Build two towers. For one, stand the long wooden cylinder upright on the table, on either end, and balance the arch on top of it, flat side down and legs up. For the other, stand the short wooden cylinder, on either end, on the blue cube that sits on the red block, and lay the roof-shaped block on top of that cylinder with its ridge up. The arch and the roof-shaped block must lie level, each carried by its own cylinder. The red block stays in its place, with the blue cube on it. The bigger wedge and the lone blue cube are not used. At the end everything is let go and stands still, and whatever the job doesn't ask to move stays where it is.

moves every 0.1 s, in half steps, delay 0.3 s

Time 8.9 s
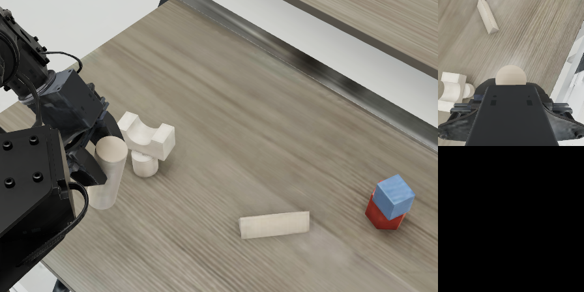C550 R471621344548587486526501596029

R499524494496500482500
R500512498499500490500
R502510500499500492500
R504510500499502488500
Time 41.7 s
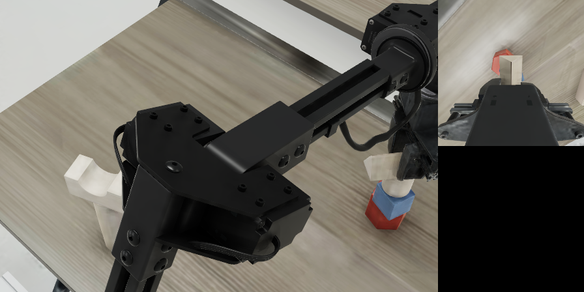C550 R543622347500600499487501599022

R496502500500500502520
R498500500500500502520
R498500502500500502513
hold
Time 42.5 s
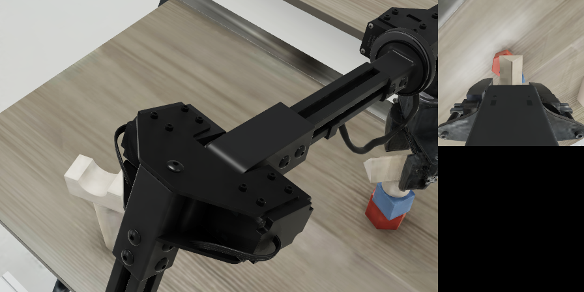C550 R543623347500600499487501599041

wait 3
R500478500
R498458500502500498500
R498444498
R493436495
R478436480502498498500
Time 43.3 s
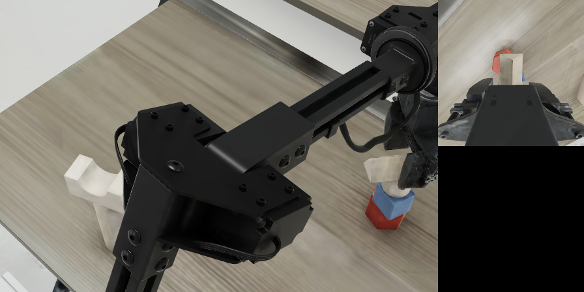C550 R543622347499600499487501599041

R462442468500498500500
R473462475
R489482491
R496494496
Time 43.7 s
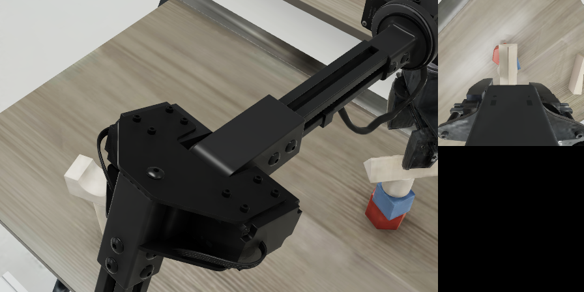C550 R540612345499600499487501599041

R498494496
R498494496
R495494495
R496496498
R498496498
hold
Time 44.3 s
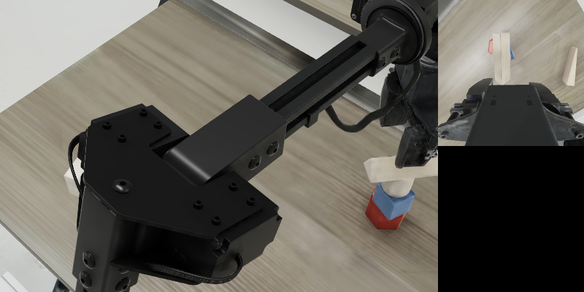C550 R538609343499600499487501599041

hold
hold
hold
hold
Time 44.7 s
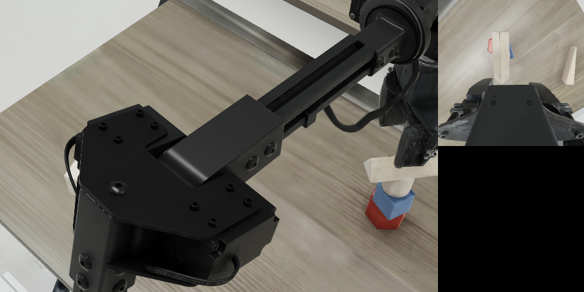C550 R538609343499600499487501599041

hold
hold
hold
hold
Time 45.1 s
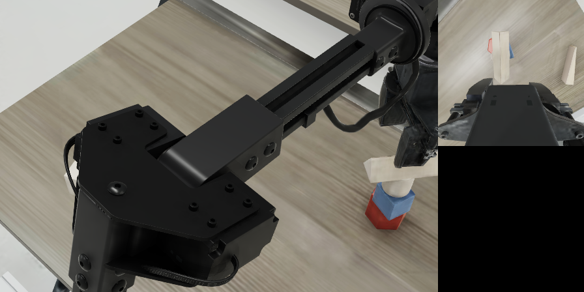C550 R538609343499600499487501599041

hold
hold
hold
hold
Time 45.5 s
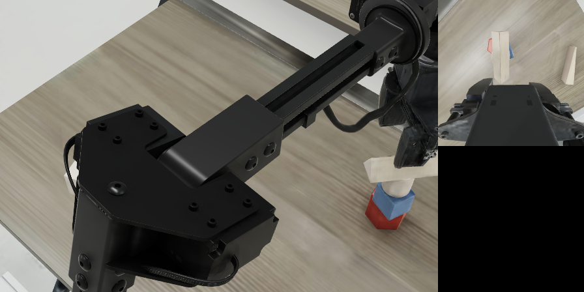C550 R538609343499600499487501599041

hold
hold
hold
hold
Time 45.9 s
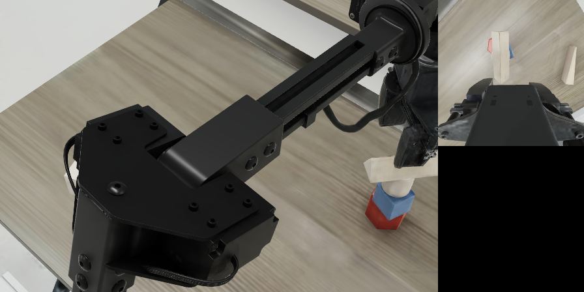C550 R538609343499600499487501599041

done
